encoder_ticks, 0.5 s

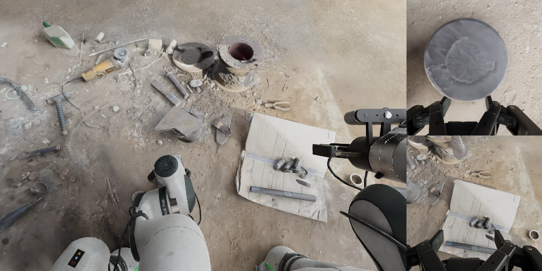R joints -2 -64 -8 -163 -6 126 -5, 345 -360 390, 46 -1 -89, -1 -100 0, 89. L joints 69 -30 -118 -155 -71 152 -38, 300 101 22, 0 -1 -100, 80 -60 0, 65. Camera 150 3 893, 42 -1 -91, -1 -100 0
2030,1321,1953,195,1984,3482,1991,89,2831,1706,707,288,1237,3773,1620,65

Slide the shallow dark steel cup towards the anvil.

2030,1321,1953,195,1984,3482,1991,89,2861,1690,716,292,1226,3759,1665,65
